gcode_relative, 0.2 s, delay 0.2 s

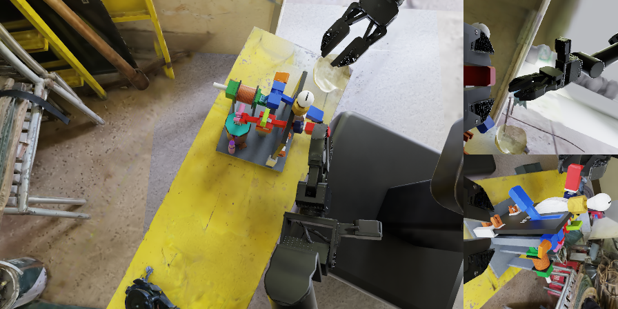R 268 -175 198, 33 80 -50, 92 -38 0, 21. L 220 27 258, 24 -97 -6, -42 -4 -91, 26. Camera 314 268 913, 9 -18 -98, -90 -44 0

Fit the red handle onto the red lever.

T1 G91 G1 X0.0 Y0.0 Z0.0 A0.0 B0.0 C0.0 S21.7
T2 G91 G1 X4.2 Y0.8 Z-2.4 A0.0 B0.0 C0.0 S0.0
